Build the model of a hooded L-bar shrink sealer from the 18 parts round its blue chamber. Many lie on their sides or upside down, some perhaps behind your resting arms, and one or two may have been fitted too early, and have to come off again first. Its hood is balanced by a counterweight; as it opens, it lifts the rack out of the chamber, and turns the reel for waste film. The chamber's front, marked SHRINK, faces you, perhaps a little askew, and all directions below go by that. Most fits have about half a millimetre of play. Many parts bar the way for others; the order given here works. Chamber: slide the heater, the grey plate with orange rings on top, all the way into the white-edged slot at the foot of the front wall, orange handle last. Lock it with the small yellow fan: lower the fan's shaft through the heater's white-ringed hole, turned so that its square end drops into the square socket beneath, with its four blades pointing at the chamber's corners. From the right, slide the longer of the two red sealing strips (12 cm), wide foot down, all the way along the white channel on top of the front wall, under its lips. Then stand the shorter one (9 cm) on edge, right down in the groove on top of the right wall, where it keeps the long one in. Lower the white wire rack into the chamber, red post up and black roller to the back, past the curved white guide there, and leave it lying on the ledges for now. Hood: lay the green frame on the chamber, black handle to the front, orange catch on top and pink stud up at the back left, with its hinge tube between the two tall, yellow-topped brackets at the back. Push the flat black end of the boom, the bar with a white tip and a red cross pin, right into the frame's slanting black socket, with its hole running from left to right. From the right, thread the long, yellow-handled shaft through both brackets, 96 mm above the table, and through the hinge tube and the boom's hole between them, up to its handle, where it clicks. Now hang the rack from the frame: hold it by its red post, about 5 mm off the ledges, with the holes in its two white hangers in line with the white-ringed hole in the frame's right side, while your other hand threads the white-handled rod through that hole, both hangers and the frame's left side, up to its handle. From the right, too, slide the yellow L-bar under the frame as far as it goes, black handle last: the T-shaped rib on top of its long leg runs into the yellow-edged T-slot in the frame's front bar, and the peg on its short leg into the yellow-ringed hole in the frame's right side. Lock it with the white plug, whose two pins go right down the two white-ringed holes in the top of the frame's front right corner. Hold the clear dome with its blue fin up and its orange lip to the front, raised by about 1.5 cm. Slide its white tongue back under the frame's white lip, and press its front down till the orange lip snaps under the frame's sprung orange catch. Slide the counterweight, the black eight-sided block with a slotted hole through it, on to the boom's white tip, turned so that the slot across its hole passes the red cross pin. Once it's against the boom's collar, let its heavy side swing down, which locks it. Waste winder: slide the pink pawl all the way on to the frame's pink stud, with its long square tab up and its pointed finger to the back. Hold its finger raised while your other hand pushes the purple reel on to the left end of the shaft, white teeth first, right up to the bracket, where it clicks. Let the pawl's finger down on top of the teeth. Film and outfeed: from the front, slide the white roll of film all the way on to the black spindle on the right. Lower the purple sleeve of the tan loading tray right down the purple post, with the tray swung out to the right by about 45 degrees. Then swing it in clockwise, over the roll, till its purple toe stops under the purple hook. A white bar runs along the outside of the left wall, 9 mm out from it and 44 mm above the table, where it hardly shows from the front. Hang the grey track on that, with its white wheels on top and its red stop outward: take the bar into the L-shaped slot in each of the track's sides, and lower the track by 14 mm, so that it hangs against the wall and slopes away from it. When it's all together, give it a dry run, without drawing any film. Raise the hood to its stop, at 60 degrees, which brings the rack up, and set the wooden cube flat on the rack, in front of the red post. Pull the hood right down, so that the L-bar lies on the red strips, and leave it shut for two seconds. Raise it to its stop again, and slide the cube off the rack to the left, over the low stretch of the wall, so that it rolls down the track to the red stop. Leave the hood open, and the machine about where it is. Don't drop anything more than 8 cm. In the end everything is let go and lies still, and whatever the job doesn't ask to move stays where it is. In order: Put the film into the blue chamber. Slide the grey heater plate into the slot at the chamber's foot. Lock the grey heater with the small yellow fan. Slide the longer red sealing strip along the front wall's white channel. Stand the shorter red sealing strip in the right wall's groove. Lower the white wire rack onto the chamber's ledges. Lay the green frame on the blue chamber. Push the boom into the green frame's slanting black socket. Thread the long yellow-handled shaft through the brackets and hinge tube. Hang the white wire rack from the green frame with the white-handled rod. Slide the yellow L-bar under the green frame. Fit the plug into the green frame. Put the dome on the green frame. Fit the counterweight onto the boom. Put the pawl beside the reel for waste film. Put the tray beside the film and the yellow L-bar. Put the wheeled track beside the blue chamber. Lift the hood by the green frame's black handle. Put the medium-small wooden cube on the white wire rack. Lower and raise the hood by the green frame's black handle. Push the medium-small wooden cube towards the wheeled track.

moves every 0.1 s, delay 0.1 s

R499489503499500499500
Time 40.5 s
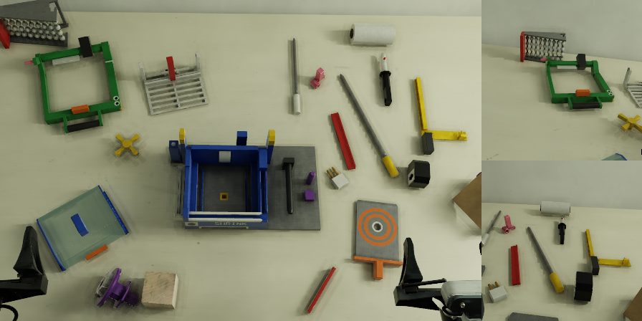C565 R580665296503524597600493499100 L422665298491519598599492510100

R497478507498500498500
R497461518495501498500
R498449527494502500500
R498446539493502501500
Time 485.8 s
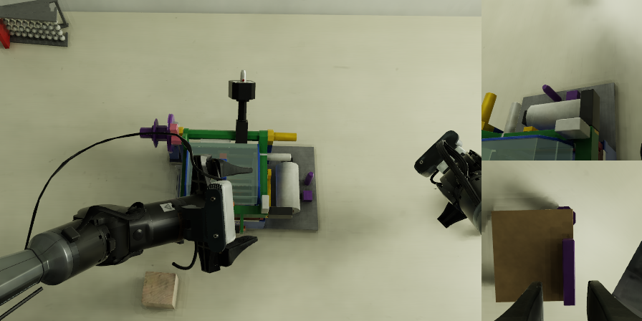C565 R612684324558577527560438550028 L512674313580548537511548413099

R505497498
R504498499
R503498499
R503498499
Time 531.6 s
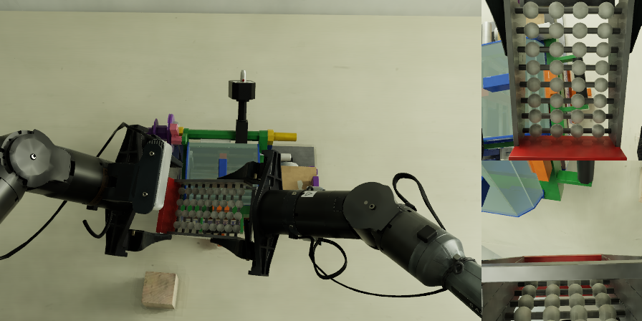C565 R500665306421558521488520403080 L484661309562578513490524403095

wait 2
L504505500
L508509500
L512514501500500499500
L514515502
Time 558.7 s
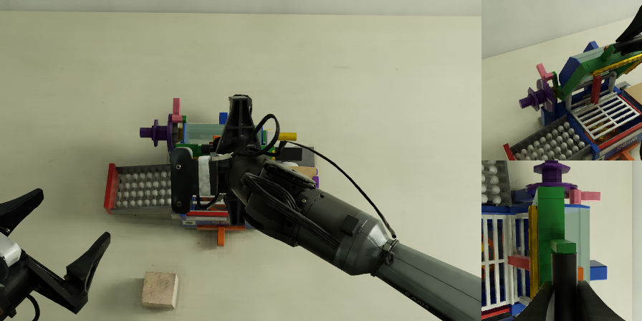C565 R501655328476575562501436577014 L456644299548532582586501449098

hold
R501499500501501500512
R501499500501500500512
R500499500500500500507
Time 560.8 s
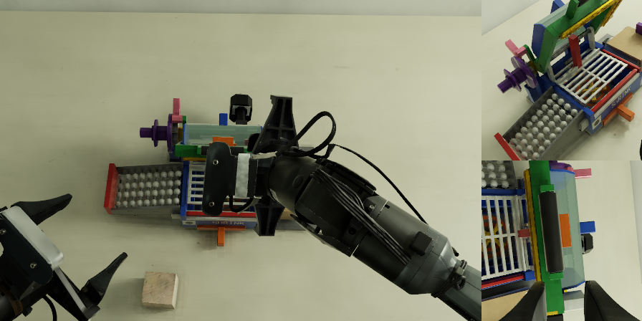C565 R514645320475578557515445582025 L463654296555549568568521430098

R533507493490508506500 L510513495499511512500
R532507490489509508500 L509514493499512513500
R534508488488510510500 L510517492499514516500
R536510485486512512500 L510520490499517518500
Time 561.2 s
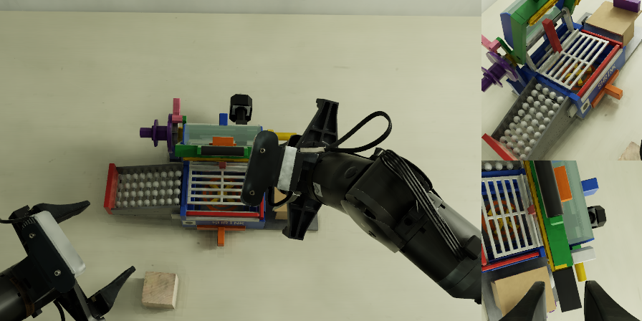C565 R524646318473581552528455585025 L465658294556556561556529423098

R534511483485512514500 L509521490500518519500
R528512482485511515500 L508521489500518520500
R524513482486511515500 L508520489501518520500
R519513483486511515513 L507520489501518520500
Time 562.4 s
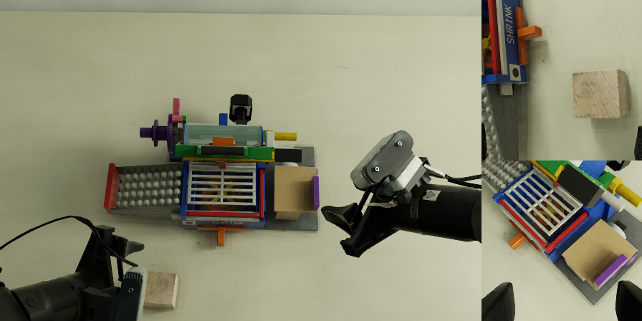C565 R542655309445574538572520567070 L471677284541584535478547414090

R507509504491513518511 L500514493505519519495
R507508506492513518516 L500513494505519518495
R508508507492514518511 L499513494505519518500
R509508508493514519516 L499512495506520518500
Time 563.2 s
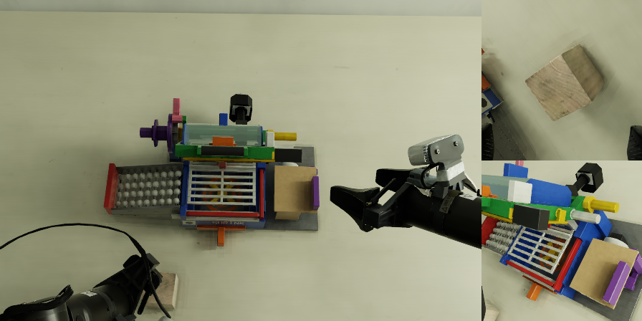C565 R548656314435558549576548544099 L472686279523592532431539439080

R499507498497500502500 L499508498507520517500
R500507498497500502500 L500507498508520517500
R500507498497500501500 L500506499509520517500
R499506498497499501500 L501506499509520516494
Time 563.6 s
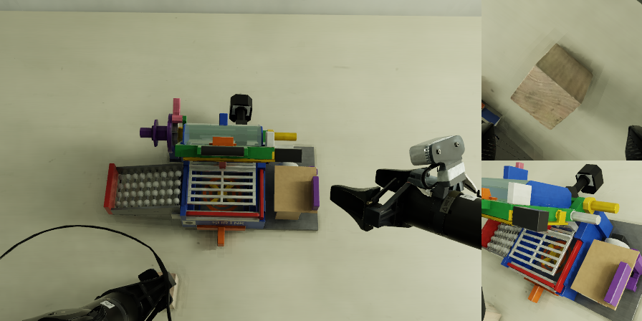C565 R548657314435558549576549543099 L473689278516592535414530459079

R499504498 L501505500509520516494
R499503498 L501504500509520516495
L501504501510520516500
L502503501510520516500
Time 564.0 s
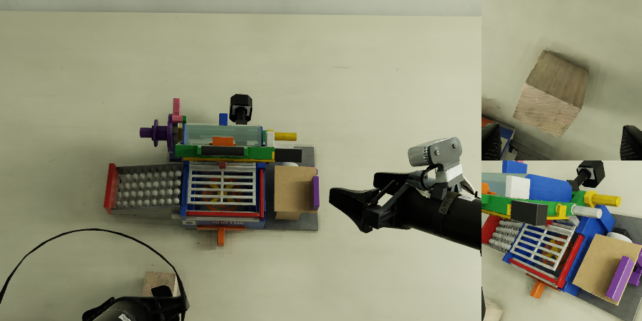C565 R548658314434558547575551543099 L473691277511591539405521478073

L503502501511520516500
L505501501511520516500
L505501501512520515500
L503500502509514511500
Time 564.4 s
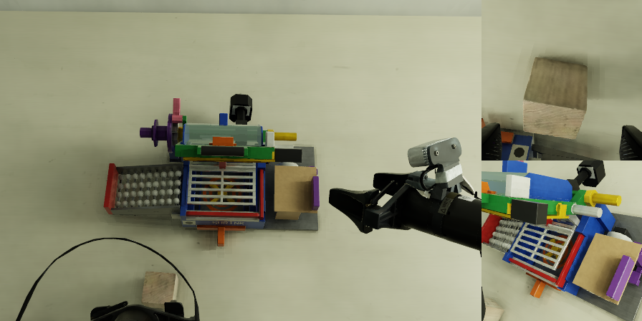C565 R548658314434558547575550543099 L475692276507588546400507501073

L501498503506508507500
L499498504504503504500
L499498503503502503500
L499498503502501503500
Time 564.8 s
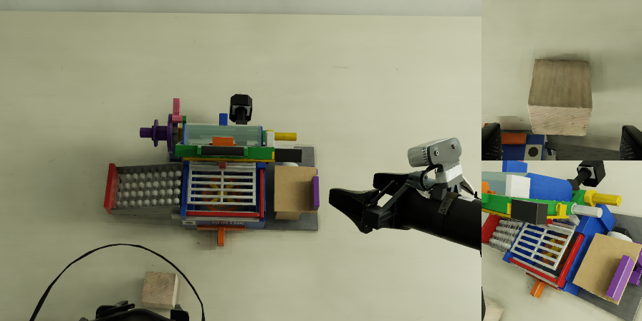C565 R547658314434558547575550543099 L476692276507587549400504507073

L499498503502501503500
L499498503502501502500
L499499502
hold
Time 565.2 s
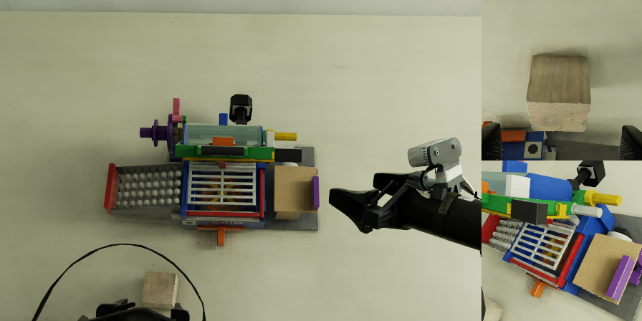C565 R548658314434558547575550543099 L475692277505586550400501508073

hold
hold
L500507504
L500514509499499500500
L501523513
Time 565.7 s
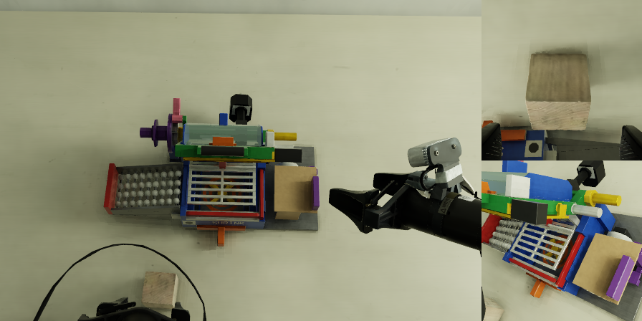C565 R548658314434558547575550543099 L476694278505586551400500509073

L501529515
L501527513
L501522511
L501517508
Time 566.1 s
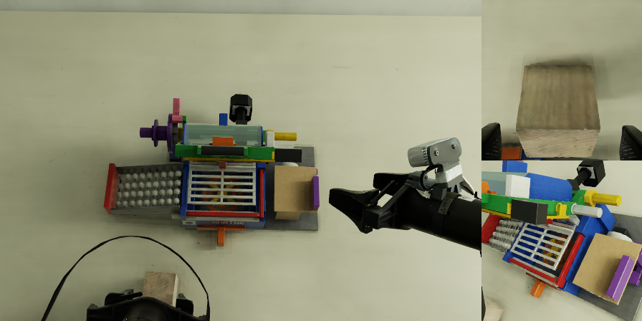C565 R548658314434558547575550543099 L476701282504586550400500509073

L500515507
L499510504498499499485
L499506502498499499485
L498503500498499499492
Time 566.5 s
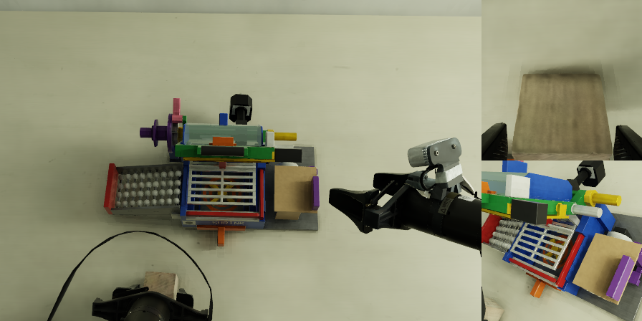C565 R548658314434558547575551543099 L477704284505586550400501509059

L498503499
L498503499
L498502499
L498502499499500500490
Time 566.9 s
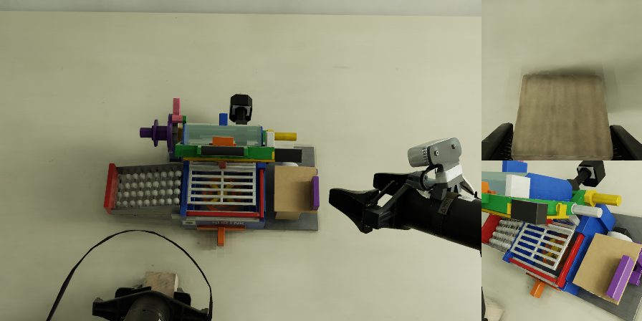C565 R548658314434558547575551543099 L477705284505587549400501508058

L498501499500500500490
L499501500500500500494
hold
hold
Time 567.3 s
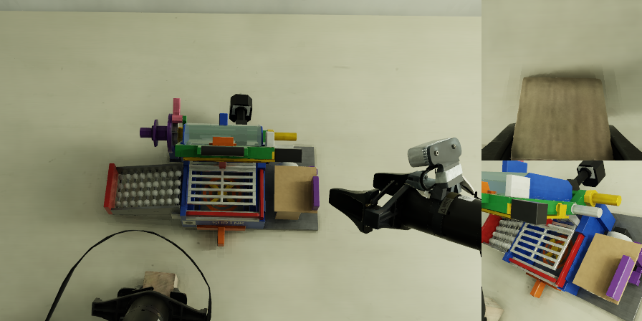C565 R548658314434558547575551543099 L476705284505587549400501509049

hold
L499500500500500500460
L499500500500500500460
L500500500500500500460
hold
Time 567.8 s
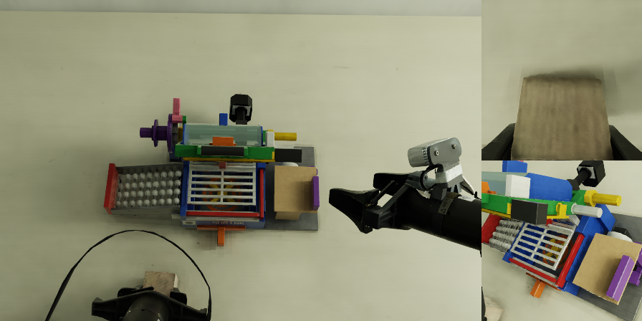C565 R548658314434558547575551543099 L476705284505587549400501509049

hold
L500491500
L500481500
L500469500
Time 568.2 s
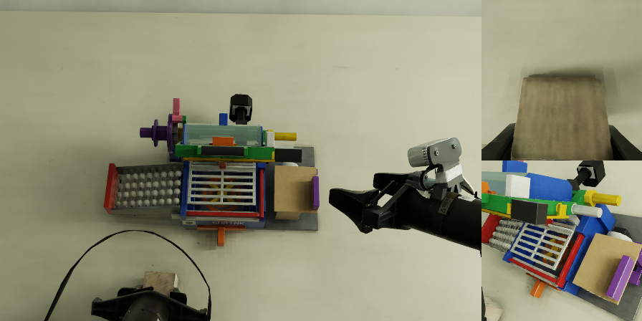C565 R548658314434558547575551543099 L476703284506587549400501510049

L501460501
L502469501
L501482501
L502492501
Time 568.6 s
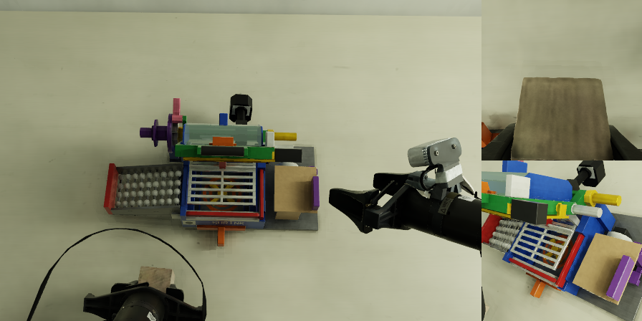C565 R548658314434558547575551543099 L475695284505587549400500509049

L503494501
L504494500
L504494500
L503495500
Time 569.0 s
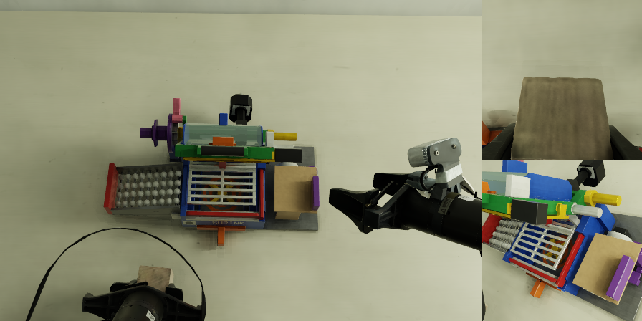C565 R548658314434558547575551543099 L476694284505587549400501508049

L502497500
hold
hold
hold
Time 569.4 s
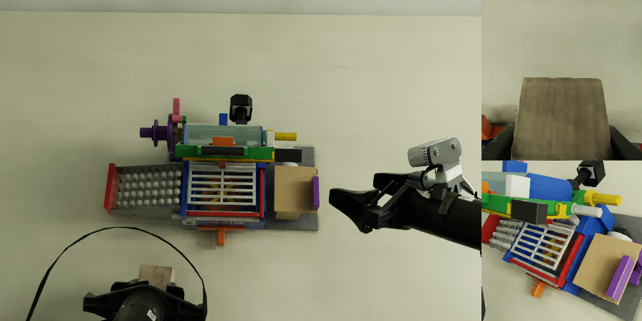C565 R548658314434558547575551543099 L476694284505587549400501508049

L507492503501501496490
L513484506502502493490
L519466512505503488490
L521452519507503485490
L502460524505496493490
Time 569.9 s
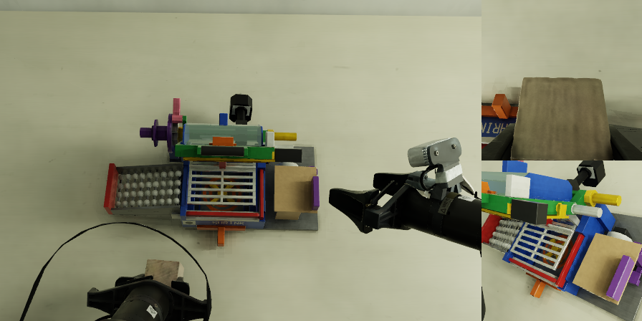C565 R548658314434558547575551543099 L482685287516584551401513510049

L482475526502490503490
L475495525497486512490
L478506524493486516490
L500507525494492511490
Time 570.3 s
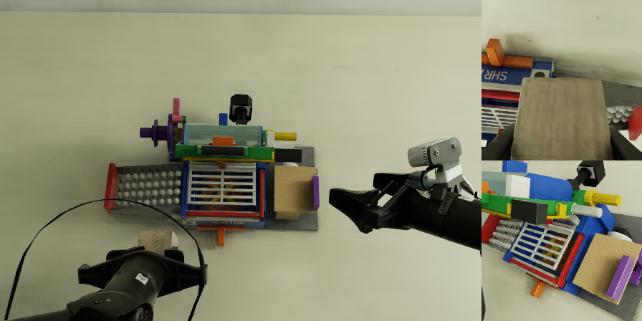C565 R548658314434558547575551543099 L476679296503585553400506497049

L518504526496499506490
L531501527498503501490
L524501519499503500490
L526500518500504498490
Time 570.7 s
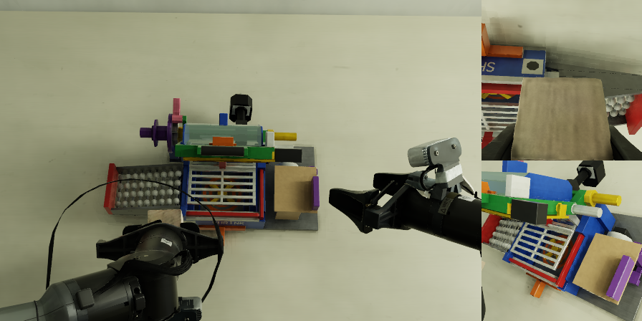C565 R548658314434558547575551543099 L482679303498587550400500496049

L531499519500505497490
L535498522501506497490
L537502519499504498490
L536507515496502501490
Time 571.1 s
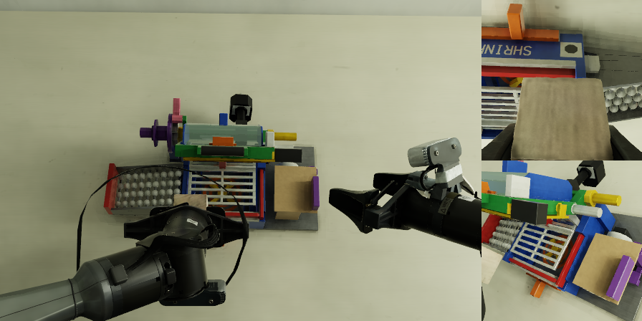C565 R548658314434558547575551543099 L494678310502587550400502501049

L528510519496501501490
L519511523497501501490
L508509519
L504507519
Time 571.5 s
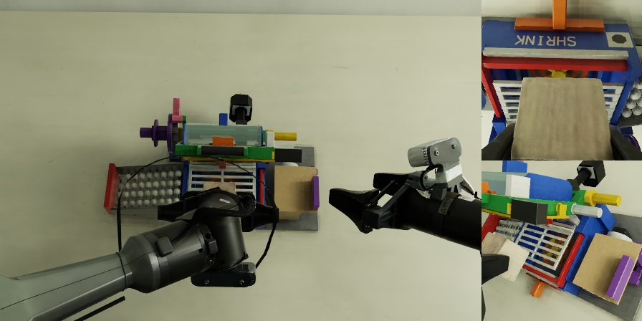C565 R548658314434558547575551543099 L500681315501589547400501501049

L503506518
L502506518
L503505514
L503504512
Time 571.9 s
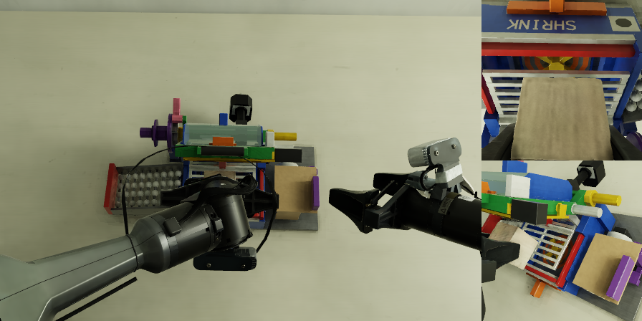C565 R548658314434558547575551543099 L500682320500589546400500501049

L503504511
L503504511
L503504511
L503504511
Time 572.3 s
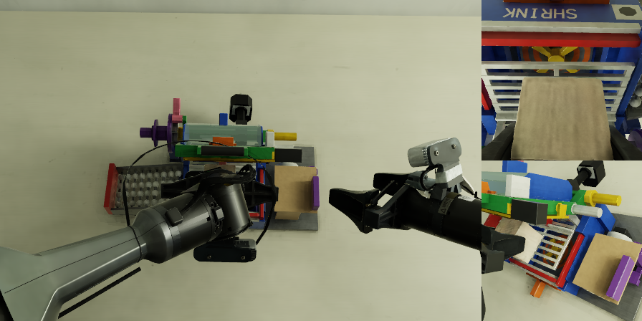C565 R548658314434558547575551543099 L500683322500589546400500501049

L504504509
L503503507
L503503504
L503502503
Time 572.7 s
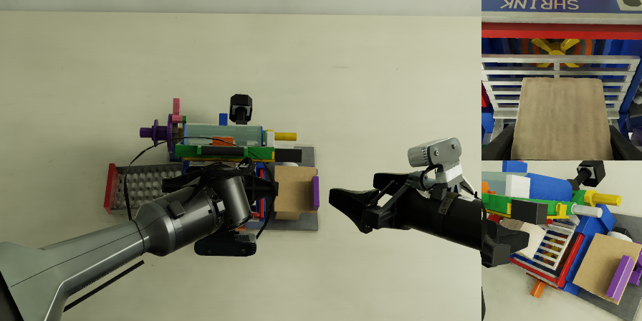C565 R548658314434558547575551543099 L500683324500589546400500501049

L503502503
L503502503
L503502502
L502501501
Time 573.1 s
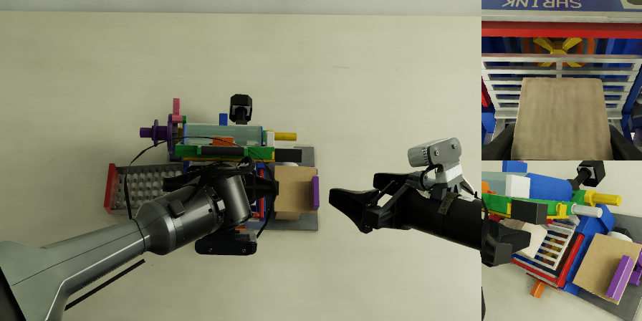C565 R548658314434558547575551543099 L501684325501589546400501501049

hold
hold
hold
L500503501500500500505
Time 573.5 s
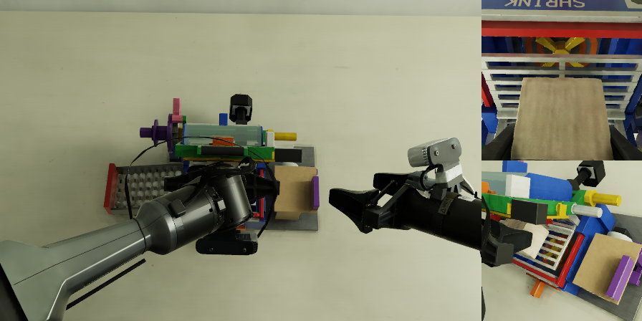C565 R548658314434558547575551543099 L501684325502589546400501502049

L500506502
L499506501
L499507501
L498509501
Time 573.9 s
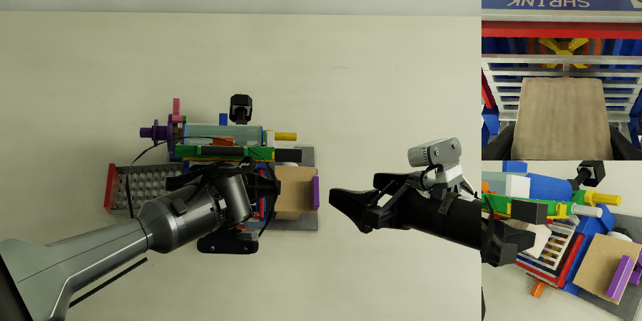C565 R548658314434558547575551543099 L502685325503589546400502502049

L497509501
L496507500
L496504500
L500500500500500500500
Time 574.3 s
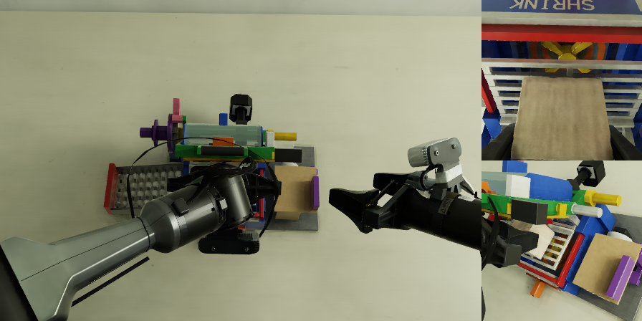C565 R548658314434558547575551543099 L502686325503589546400503502049

hold
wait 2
L500500500500500500515
L500500500500500500515
L499501500500500500509
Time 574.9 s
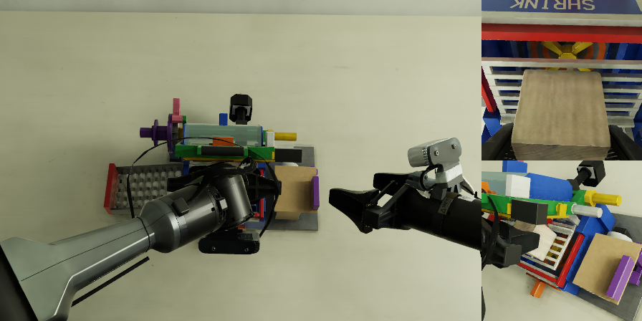C565 R548658314434558547575551543099 L502686325503589546400503502063

hold
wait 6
L500494496
L501488493
R498499498501498497500 L499476486500499499500
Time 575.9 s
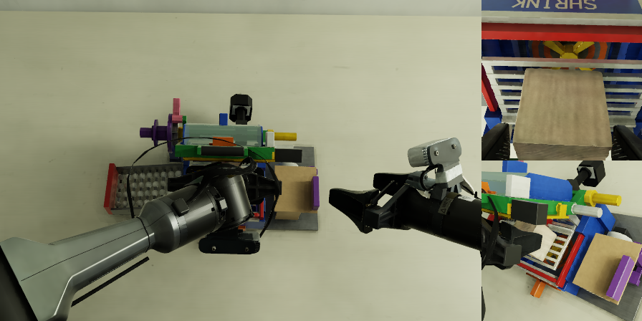C565 R548658314434558547575550543099 L502684325503588546400503502063

R495499495501495494500 L498464481
R495499496501495494500 L499468482500499498500
R494498494503492490500 L495468480499495494500
R492496492505490487500 L490468478498491490500
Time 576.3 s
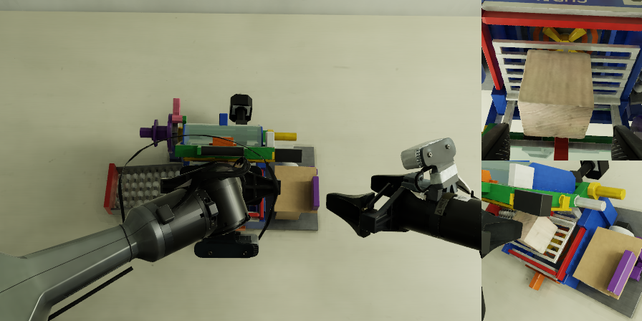C565 R546659312435563542575545549099 L500674321506588547400508499063

R494496493505491488500 L490474481497492491500
R495494493506491486500 L487475479496490489500
R494492492507489484500 L483474478496487486500
R496492495507492488500 L486480482497489489500
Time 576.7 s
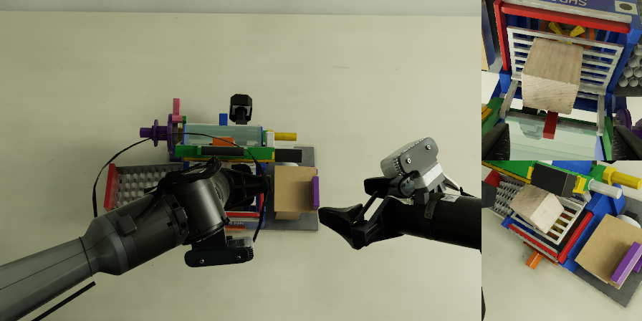C565 R543659308438570536573534559099 L497666316512588546402519490063

R498491497508492487494 L486479482497489487500
R497489498510491485494 L485478480496488485500
R495487499512489483487 L484475478496486481500
R496486501514489482489 L485474479496485480500
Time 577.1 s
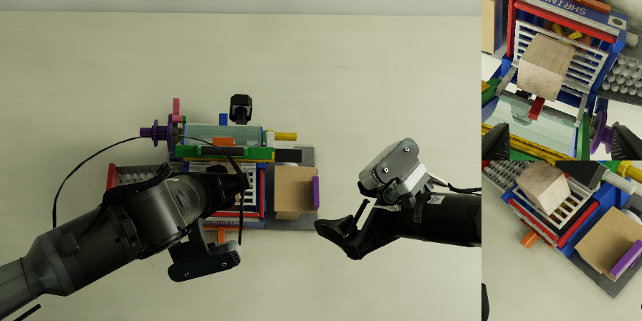C565 R541657306447578532568517572087 L491658309521586546410535474063

R496485504515489482485 L488477482497485479500
R496483507515489482489 L490478485497485479500
R493482511516489483484 L492480488498485478500
R491483514516489483489 L494481490498485478500
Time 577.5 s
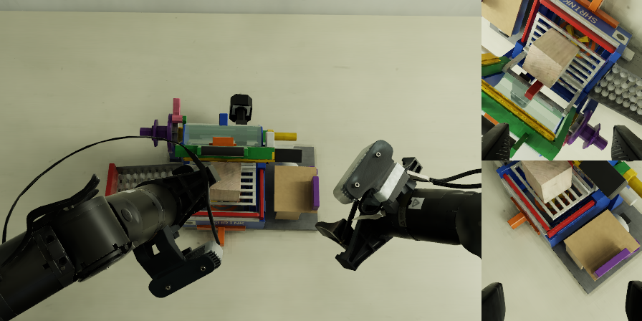C565 R539654306457583535558496581069 L487652305530582548423551461063

R487485517516489483485 L495483493498485478500
R484485520517489484489 L496483495497485478500
R479486522517489485485 L495485497497485478500
R474486523517489485489 L495486498497485478500
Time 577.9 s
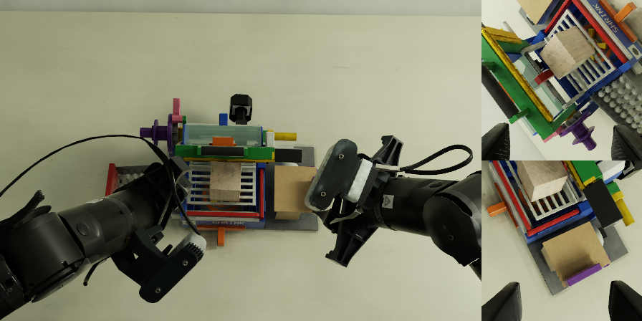C565 R534651311469586542540472587047 L484646304541575553447566447063

R467486523518488486484 L494487498496484478500
R463487522519488487489 L493488498495484479500
R458487519519488489486 L492490498494484480507
R455488517518488490491 L492491498494485480507
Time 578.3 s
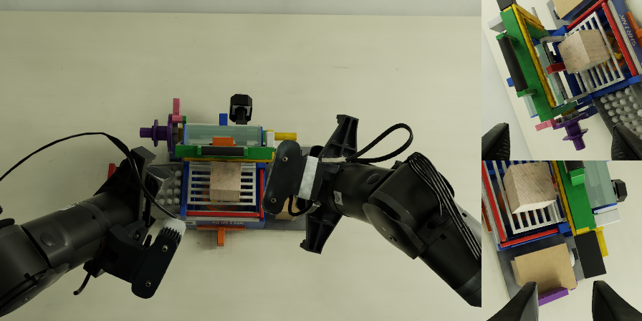C565 R524650316477584550522455586030 L481644304545569557468572438066

R465488512514491494500 L495493499495489485500
R463489509514491496500 L495493498495489486500
R458489506514490496500 L493494498495489486500
R460489505514490497500 L493494498495489487500
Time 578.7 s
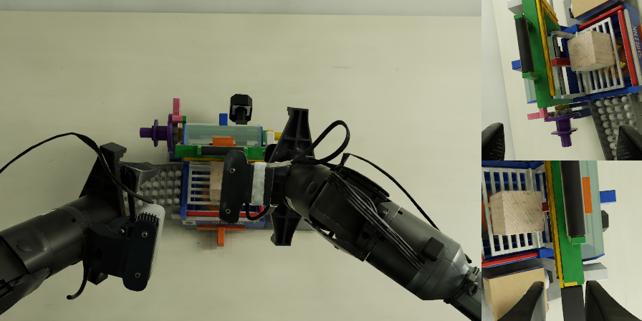C565 R512649319480579558505441581026 L478643304547565560490571430069

R472489504510493499500 L491495497494488485506
R484489503506497502500 L490495496493486483506
R490489503504499503500 L488496495492485481506
R493490502503499504500 L487497495492484480500
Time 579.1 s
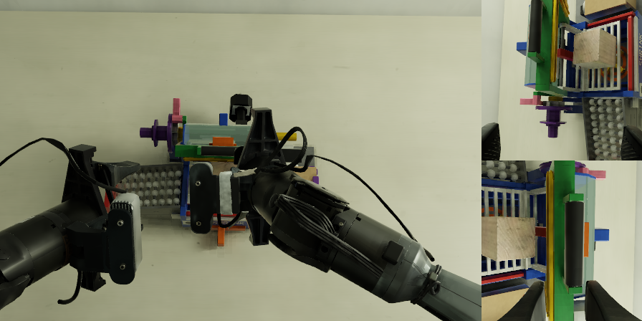C565 R507649320479577561500438578026 L474642304547563562509566426076

R494491502503499503500 L487498494492484480505
R494492502503499503500 L487498494492484480500
R495492502503499503500 L487498494492484480505
R496494501502499503500 L487498494492484480500
